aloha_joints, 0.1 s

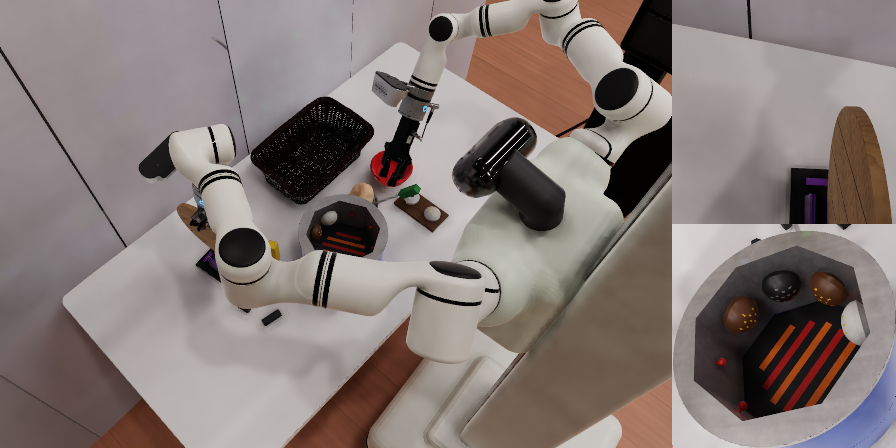R joints 61 71 30 65 -47 60 -49, 338 -102 169, -11 57 -81, 84 -39 -38, 39. L joints -67 -66 -46 -59 93 -73 -36, 497 267 239, 28 -1 -96, 14 -99 5, 8. Camera -96 540 1202, 36 -39 -85, -74 -68 0
[-1.172, -1.146, -0.800, -1.028, 1.620, -1.266, -0.634, 0.13, 1.063, 1.231, 0.517, 1.140, -0.821, 1.044, -0.850, 0.63]

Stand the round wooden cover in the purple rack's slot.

[-1.232, -1.216, -0.772, -0.900, 1.635, -1.295, -0.573, 0.00, 1.063, 1.230, 0.517, 1.140, -0.821, 1.044, -0.850, 0.64]
